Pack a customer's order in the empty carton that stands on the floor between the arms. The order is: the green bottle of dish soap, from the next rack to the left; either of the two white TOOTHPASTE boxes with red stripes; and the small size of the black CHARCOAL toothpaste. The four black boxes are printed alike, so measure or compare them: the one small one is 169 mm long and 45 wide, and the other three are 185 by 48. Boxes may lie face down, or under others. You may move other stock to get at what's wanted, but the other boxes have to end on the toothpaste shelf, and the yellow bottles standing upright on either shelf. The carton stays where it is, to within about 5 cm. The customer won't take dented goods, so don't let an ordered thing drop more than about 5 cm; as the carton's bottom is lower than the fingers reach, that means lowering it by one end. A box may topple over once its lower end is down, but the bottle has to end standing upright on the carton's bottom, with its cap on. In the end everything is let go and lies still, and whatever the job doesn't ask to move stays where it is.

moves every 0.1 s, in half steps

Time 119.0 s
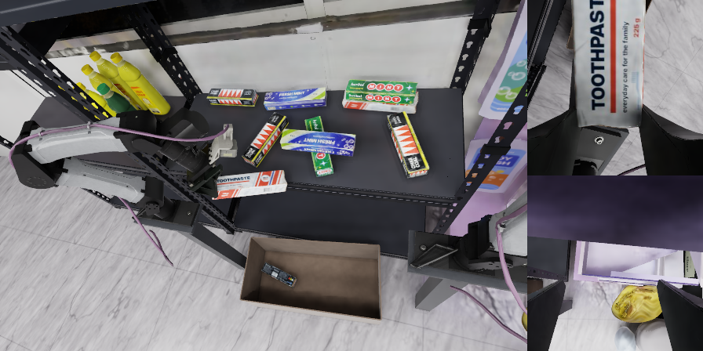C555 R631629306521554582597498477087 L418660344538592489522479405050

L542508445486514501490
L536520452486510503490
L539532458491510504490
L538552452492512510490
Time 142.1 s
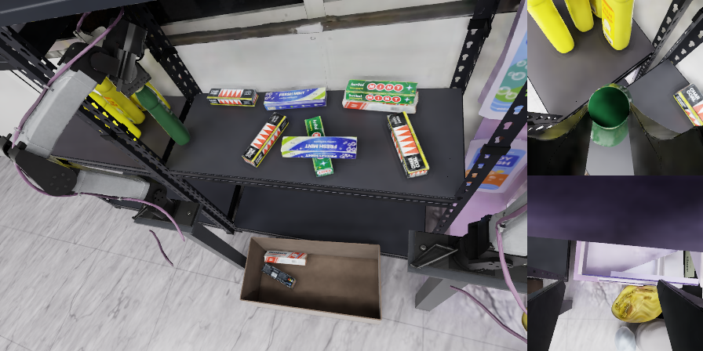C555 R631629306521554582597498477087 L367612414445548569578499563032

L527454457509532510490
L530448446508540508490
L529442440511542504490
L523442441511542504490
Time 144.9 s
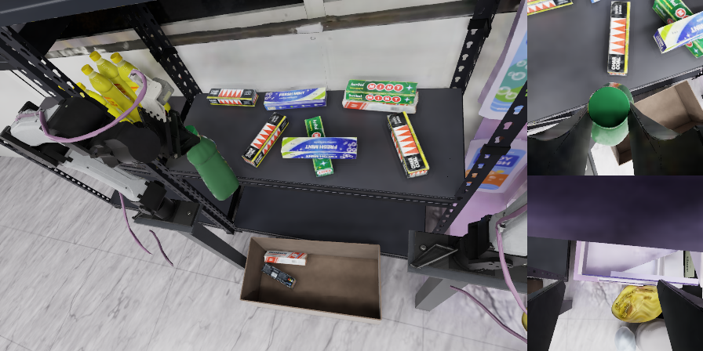C555 R631629306521554582597498477087 L421617358545554571583504445032

L554476452512504483490
L546470467511502479490
L545480471511498477490
L547494474511498479490
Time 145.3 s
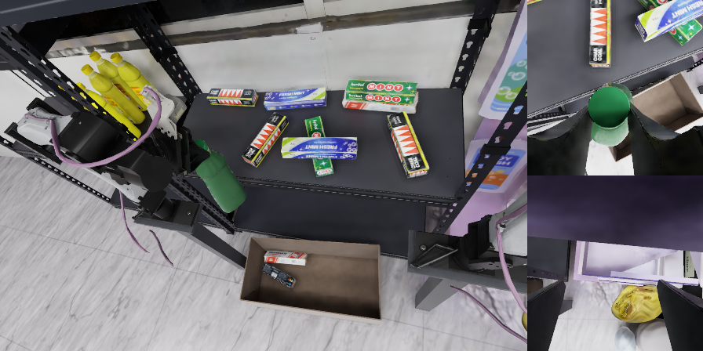C555 R631629306521554582597498477087 L426620349547555569581504441032

L556508468512498481490
L546504479512496481490
L539516483513496485490
L538530485515496486490
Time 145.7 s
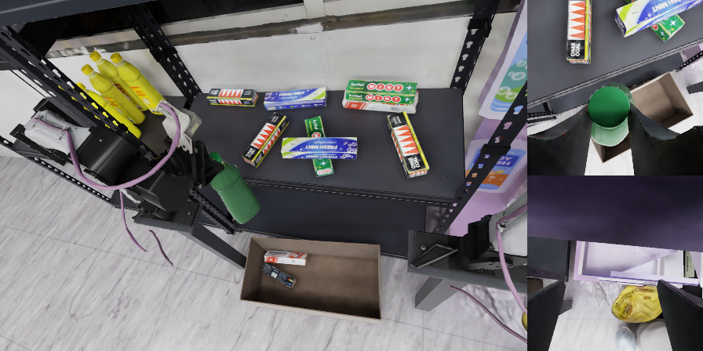C555 R631629306521554582597498477087 L434626343549554568581501441032

L541544482516496490490
L532530488516496490490
L529532491516496488490
L531536491515498486490
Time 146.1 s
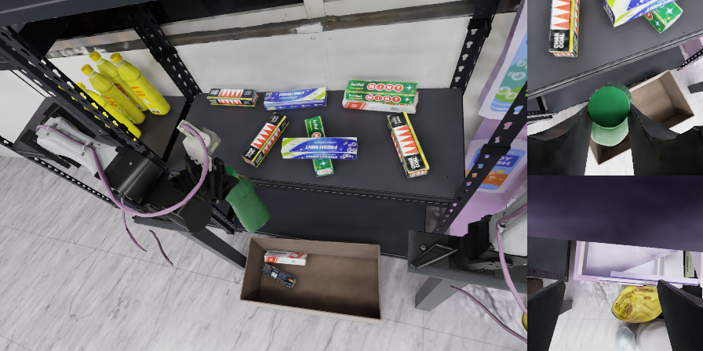C555 R631629306521554582597498477087 L438636339548554569582502442032

L536550485515498486490
L527534494516498488490
L522536497516496490490
L524538496516498488490
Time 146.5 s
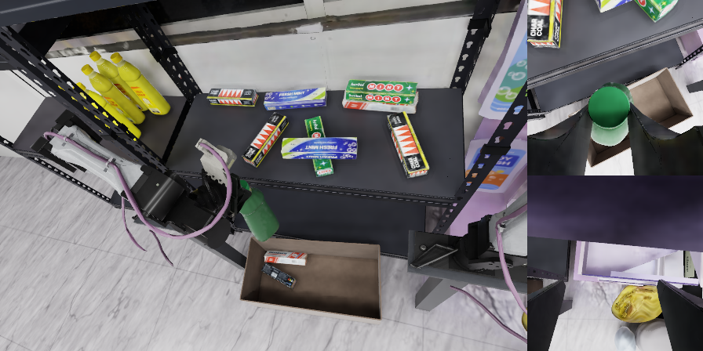C555 R631629306521554582597498477087 L442647335547554569582501443032

L529554491516498488490
L521538495516498488490
L518536498518498490490
L520542499518500488490
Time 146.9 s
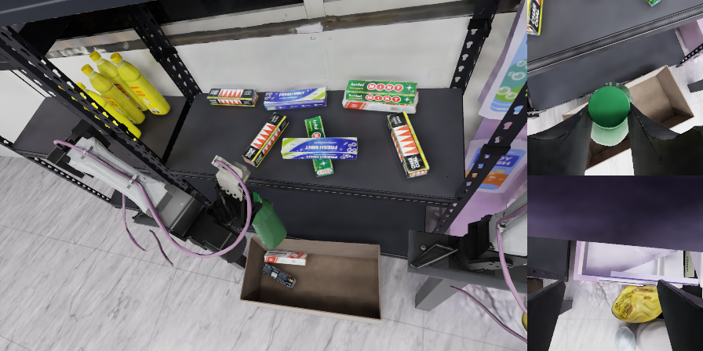C555 R631629306521554582597498477087 L446658332547554570583501444032

L526554496518500488490
L518536500518500490490
L515536503518500490490
L520540499518502488490
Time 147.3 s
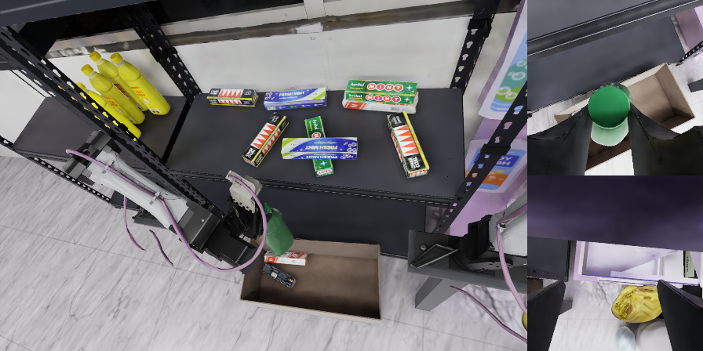C555 R631629306521554582597498477087 L449670329547554570583501444032

L526554496518502488490
L516536500519502492490
L515536503520504491490
L521540501520504489490
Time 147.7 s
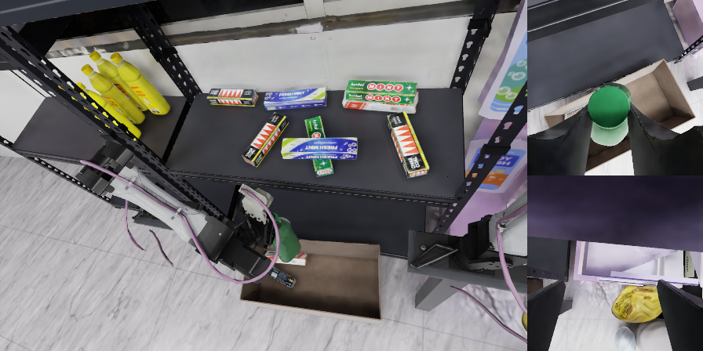C555 R631629306521554582597498477087 L452681327548554569582500443032

L526552496520504489490
L518534500520504491490
L518532500520504491490
L530532495518506488490
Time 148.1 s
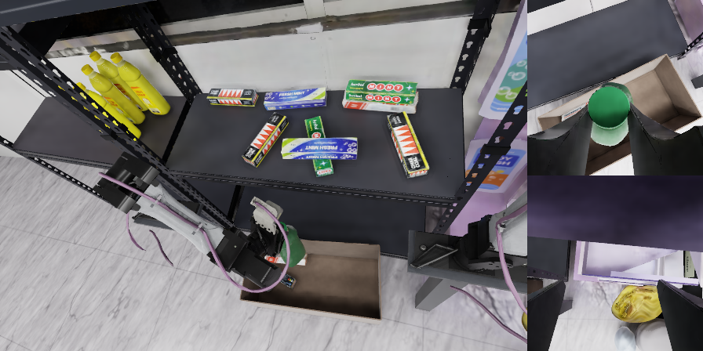C555 R631629306521554582597498477087 L454694325548554569581502442032

L537544489517506486490
L531524493518506488490
L529524493520506489490
L536528487518508488490
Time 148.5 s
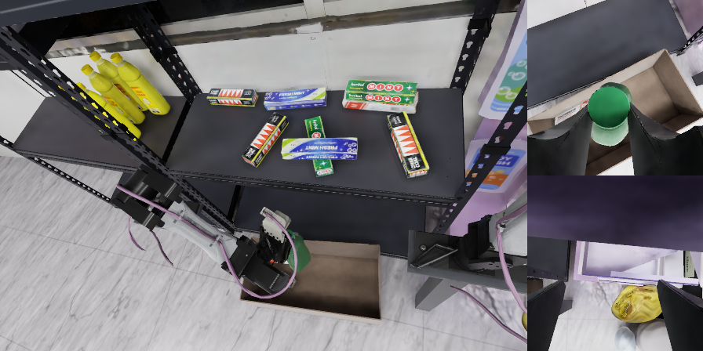C555 R631629306521554582597498477087 L456705323550553568580502440032

L543540482517508486490
L536522485515506486490
L532522488518508488490
L532530488516508488490
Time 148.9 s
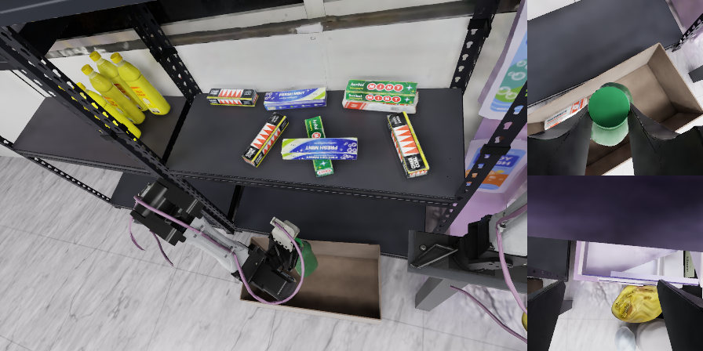C555 R631629306521554582597498477087 L460716320553553566578500437032

L534546486516508488490
L527528492516506490490
L522530491517508492490
L524536488516508490490
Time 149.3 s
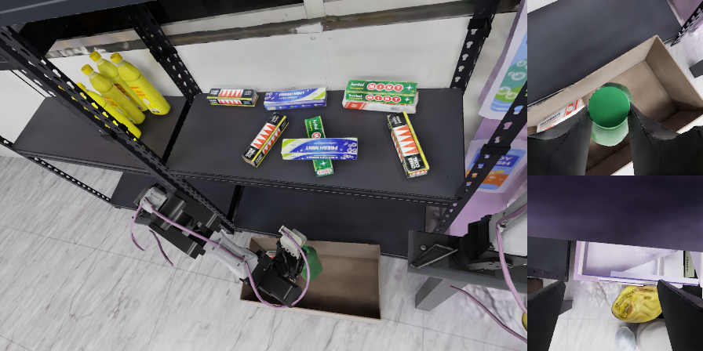C555 R631629306521554582597498477087 L462727318555553564575501434032

L529550485514510489490
L522530489514506489490
L516530490515508492490
L516538490513508493490
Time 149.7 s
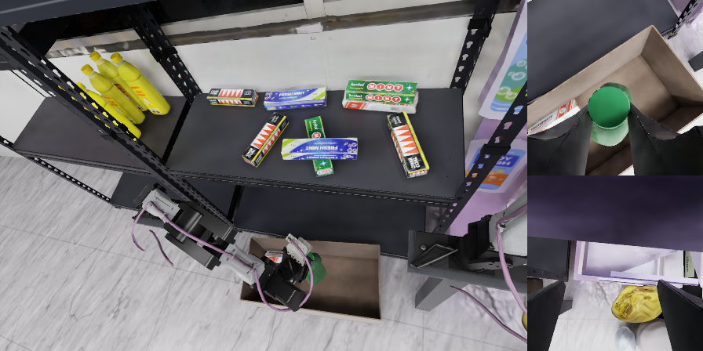C555 R631629306521554582597498477087 L464739316559553562572500431032

L520554487512510491490
L516536490510508491490
L510538489511508495490
L510542489511508495490
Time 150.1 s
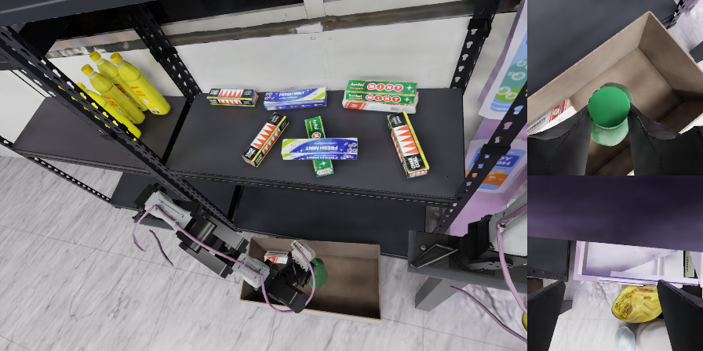C555 R631629306521554582597498477087 L465750314561553559569501427032

L513556485508510492490
L511540487508508492490
L507540488509508494490
L506546490511508493490
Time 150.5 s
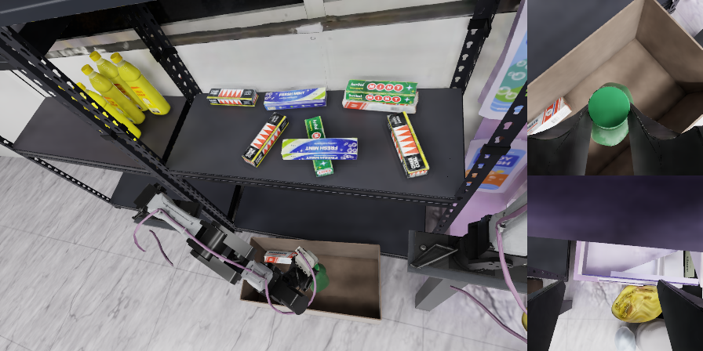C555 R631629306521554582597498477087 L465762313564554555565501424032

L508558490508508492490
L506540492508506492490
L501542496509504494490
L503546495509504494490
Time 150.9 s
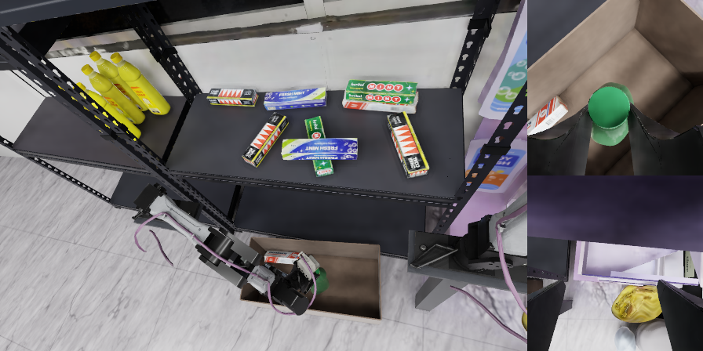C555 R631629306521554582597498477087 L464774312565555552562502421032

L505558495506504490490
L505540495506502490490
L498542499506502492490
L496546501508500492490
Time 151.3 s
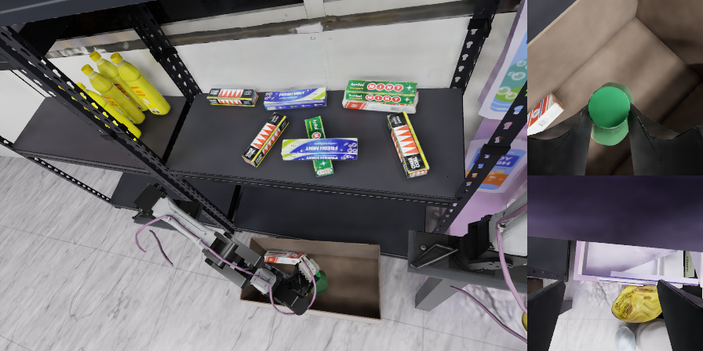C555 R631629306521554582597498477087 L462786312566555550560501420032

L498540500508500490490
L481530505508498490490
L469520507508498492490
L478504503508498490490
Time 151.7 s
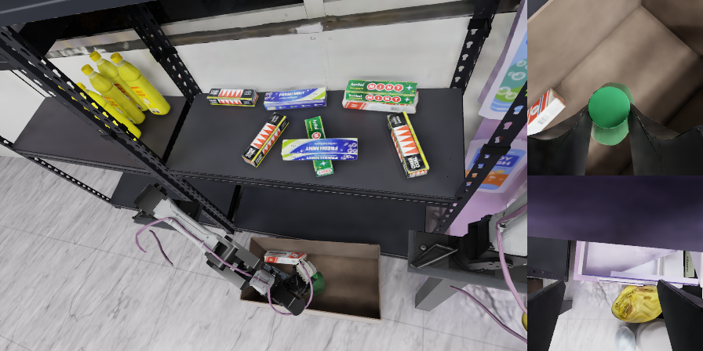C555 R631629306521554582597498477087 L458794313567555550559502419032

L478500503505496488490
L469506509504496491490
L462510513504496491490
L464510515504496493490
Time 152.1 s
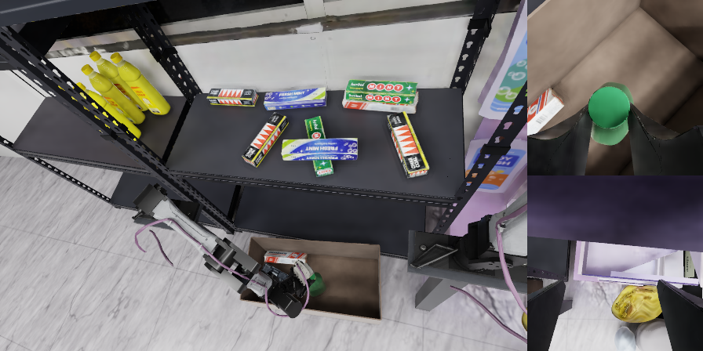C555 R631629306521554582597498477087 L456794312568553550559501419032

L461512517503496495490
L459514520
L458518520
L455518519
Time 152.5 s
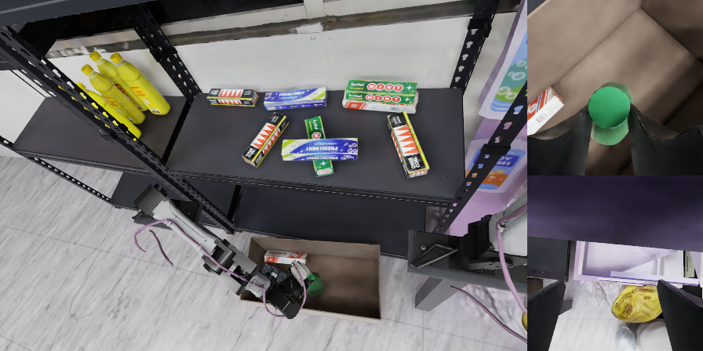C555 R631629306521554582597498477087 L455794312569551551560499420032

L454522521
L450524522
L450524522
L452524524
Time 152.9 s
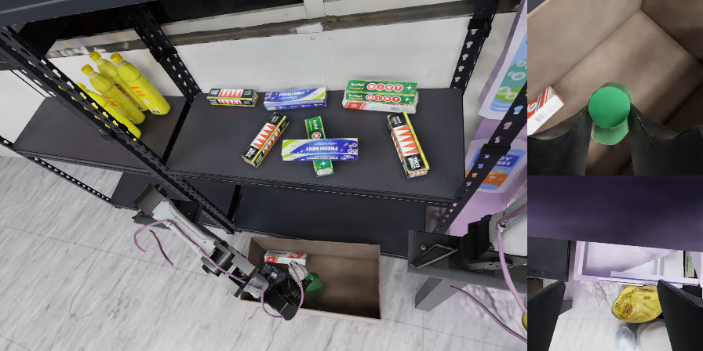C555 R631629306521554582597498477087 L453794312570550551560498420032

L457524525503500505490
L458524524503500505490
L458524524503500505490
L458524524503500505490
L458524524504500507490
L458524524504500507490
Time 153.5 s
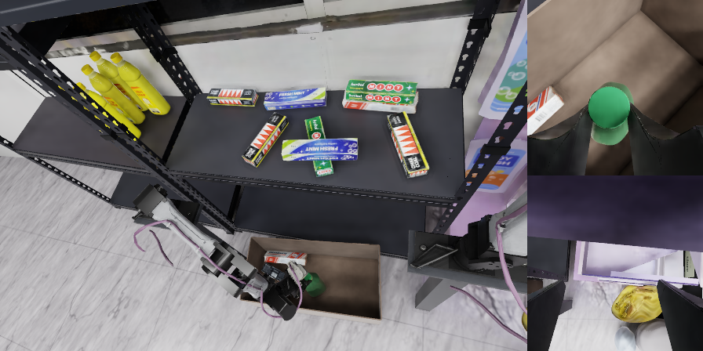C555 R631629306521554582597498477087 L453794312570549552560498420032

L462522523504500507490
L462522523504500507490
L462522523504500507490
L462522523504500507490
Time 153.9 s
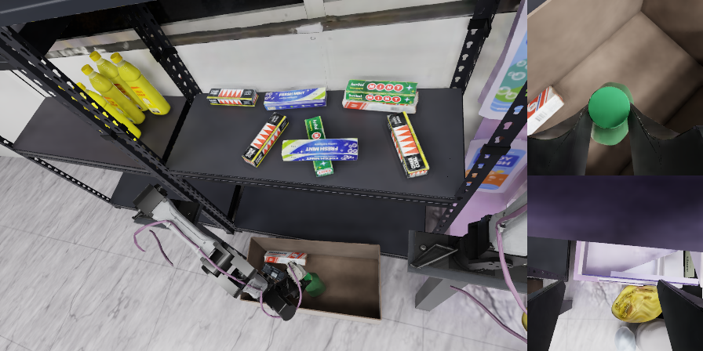C555 R631629306521554582597498477087 L453794312570549552560498420032

L464522523502500510490
L464522523502500510490
L464522523502500510490
L464522521502502510490
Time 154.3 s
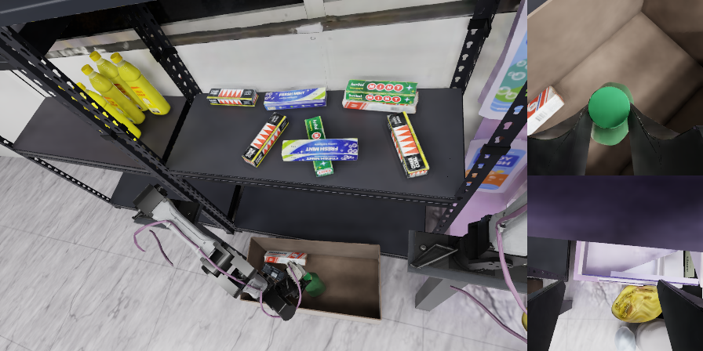C555 R631629306521554582597498477087 L452794312570548552561497421032

L466522520502502510490
L466522520504502509490
L466522520504502509490
L466522520504502509490
L466522520504502509490
L466522520504502509490
L466522520504502509490
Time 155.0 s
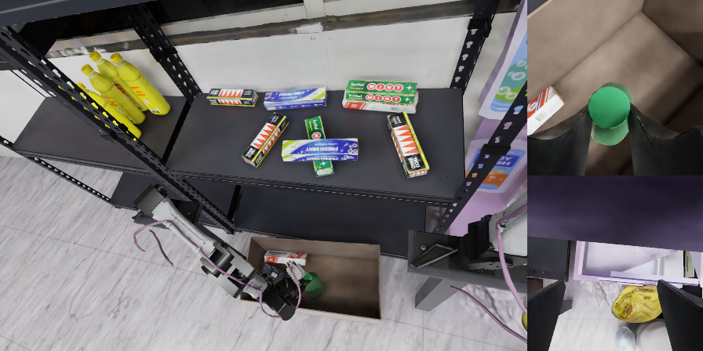C555 R631629306521554582597498477087 L452794312571548552561497421032

L468522520502502510490
L470522520502502510490
L471522517503502512490
L473522517503502512490
L473522517502502510490
L484512510502502510508
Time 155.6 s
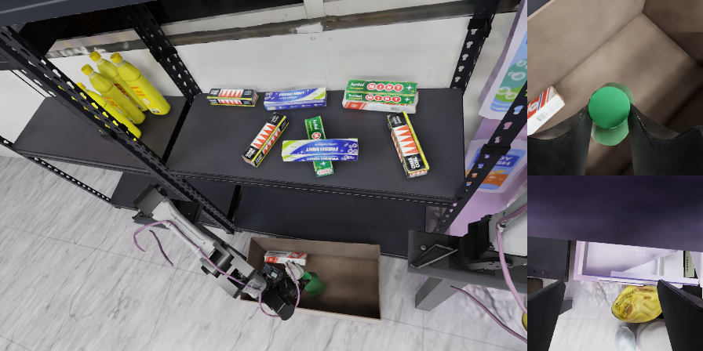C555 R631629306521554582597498477087 L452794313571548552561497421032

L489504507503502512500
L491504506502502510540
L492504502500502510540
L497504495500504508538
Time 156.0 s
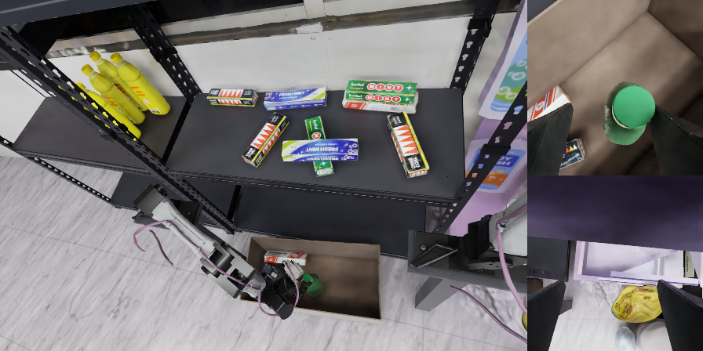C555 R631629306521554582597498477087 L450794314570548553561499421074

L500502492497504507517
L504500491497504505509
L506498492
L510496489
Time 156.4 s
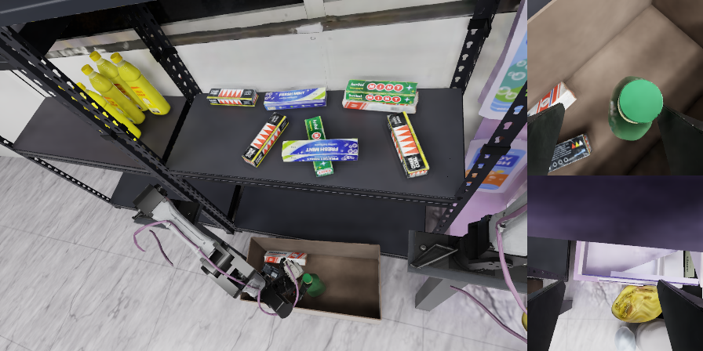C555 R631629306521554582597498477087 L448795315569550553560501420086

L512494489
L496490474
L482484457
L475478444
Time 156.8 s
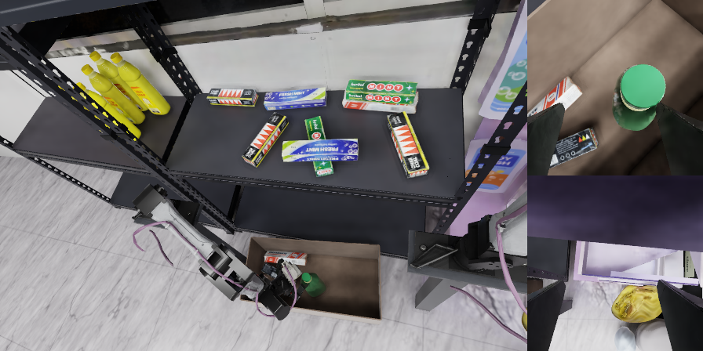C555 R631629306521554582597498477087 L443796314567552553559506419087

L480470435492498494500
L506442429489494486500
L526418420485494481500
L542380418483494479500
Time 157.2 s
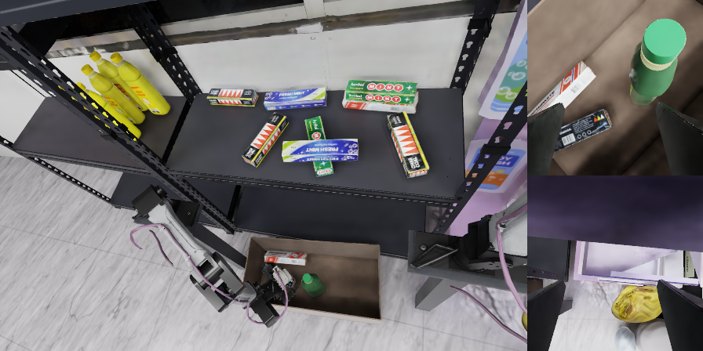C555 R631629306521554582597498477087 L435794312565553554558511419087

L547358421483496481500
L539346437488496482500
L527346450490498486500
L516364463491498488500
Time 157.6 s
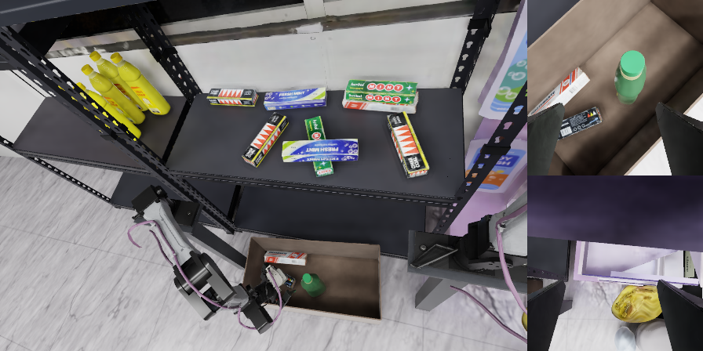C555 R631629306521554582597498477087 L437772306567552554560506420087

L513382470491498488500
L518420471493498489500
L522450472493500489500
L524466470493500489500
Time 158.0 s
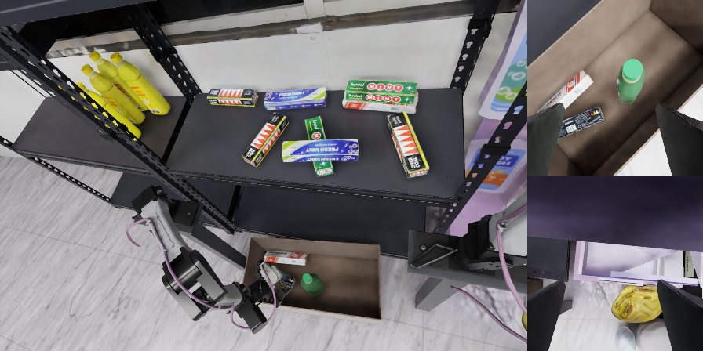C555 R631629306521554582597498477087 L435764306566552554560506420087

L523468474494500491500
L528468469494500491500
L526468469494500491500
L527468467493500489500
L529468466491500490500
L529468464491500490500
L527468467494500491500
L527468467494500491500
L529468464491500490500
L529468464491500490500
L529468464491500490500
L529468466491500490500
L529468466493500489500
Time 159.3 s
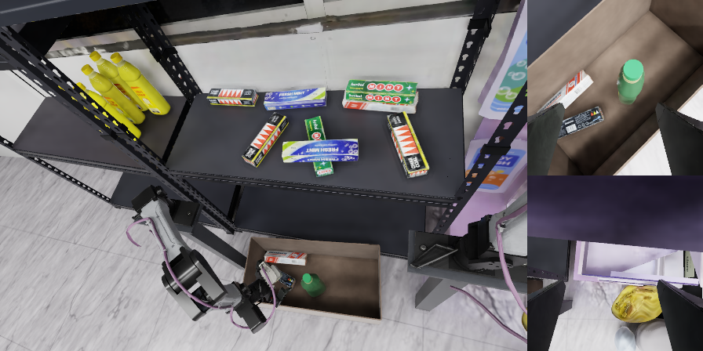C555 R631629306521554582597498477087 L436763306567552554561505421087

L524472472494500491500
L521476476496500493500
L519478477496500493500
L521478475494500493500
L521478475494500493500
L519478475494502493500
L519478475494502493500
L517478477497500495500
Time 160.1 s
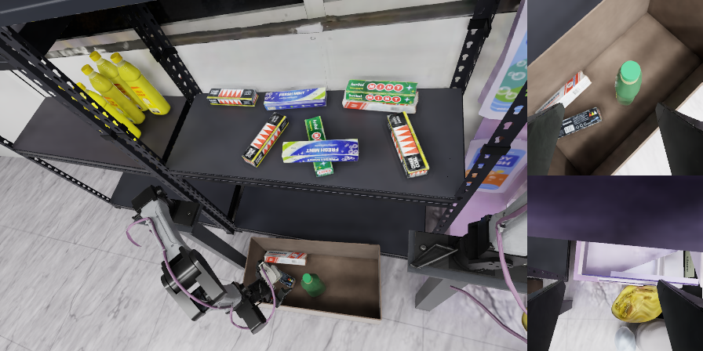C555 R631629306521554582597498477087 L436762306567551554561504421087

L519478477497500495500
L523478474494500493500
L522478472494502493500
L522478472494502493500
L521478475497502495500
L521478475497500495500
L521478475497500495500
L522478472494502493500
L524478470492502492500
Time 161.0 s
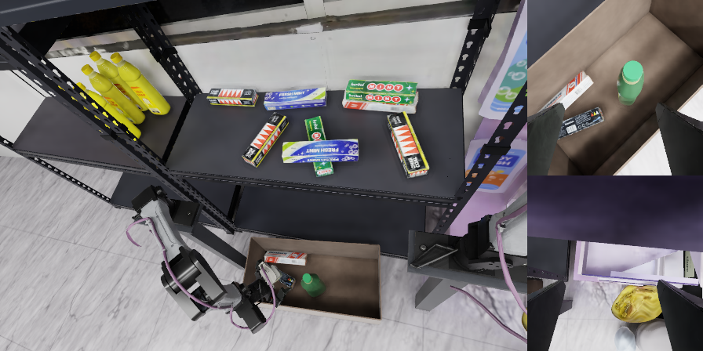C555 R631629306521554582597498477087 L436762306567551554561505421087

L522478472494502493500
L521478475494500493500
L521478475497500495500
L521478475497502495500
L522478472494502493500
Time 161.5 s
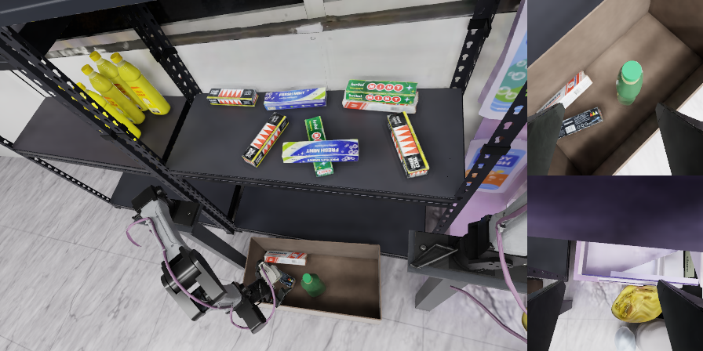C555 R631629306521554582597498477087 L436762306567551554561505421087

done
